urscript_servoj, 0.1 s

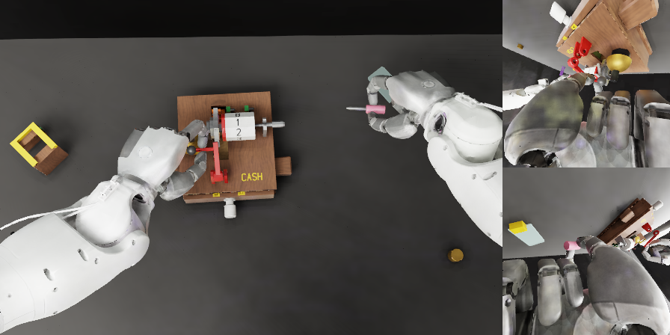R joints 64 -44 14 62 -95 4 0, 562 -251 79, 9 36 -93, -97 24 0, 11, tips -45 -82 191, -42 -100 190, -23 -75 100, -5 -78 94, 15 -85 83. L joints 84 -38 -25 85 -85 -28 -16, 510 42 122, 23 -51 -83, 96 0 27, 4, tips -36 90 189, -36 101 188, -17 77 102, 2 78 96, 21 80 84. Camera 260 -6 1026, 23 -3 -97, -11 -99 0
servoj([1.1121, -0.7750, 0.2470, 1.0755, -1.6535, 0.0679, 0.0067]) # right
rq_move(224) # right
set_thumb([-0.045, -0.082, 0.191]) # right
set_index([-0.042, -0.100, 0.190]) # right
set_middle([-0.023, -0.075, 0.100]) # right
set_ring([-0.005, -0.078, 0.094]) # right
set_little([0.015, -0.085, 0.083]) # right
servoj([1.4679, -0.6553, -0.4424, 1.4787, -1.4811, -0.4893, -0.2846]) # left
rq_move(245) # left
set_thumb([-0.036, 0.090, 0.189]) # left
set_index([-0.036, 0.101, 0.188]) # left
set_middle([-0.017, 0.077, 0.102]) # left
set_ring([0.002, 0.078, 0.096]) # left
set_little([0.021, 0.080, 0.084]) # left

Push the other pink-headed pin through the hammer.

servoj([1.1121, -0.7754, 0.2427, 1.0921, -1.6617, 0.0588, -0.0041]) # right
rq_move(255) # right
rq_move(255) # left
set_index([-0.036, 0.101, 0.189]) # left
